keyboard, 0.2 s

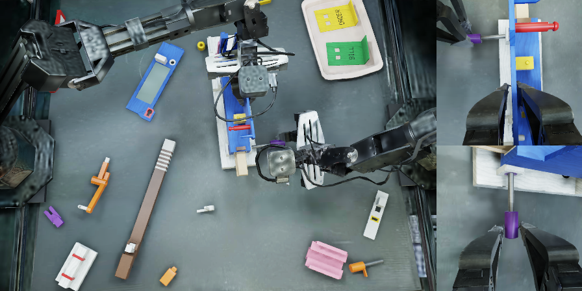R 130 839 215, -50 80 33, -13 -45 88, 15. L 50 772 290, 4 87 -49, -99 -3 -14, 5. Camera 874, -1 97 24, 100 1 0

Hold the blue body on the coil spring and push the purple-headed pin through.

R> d3 s1 i1 e2 l1 x15 L> a3 r1 i1 e1 l1 x5
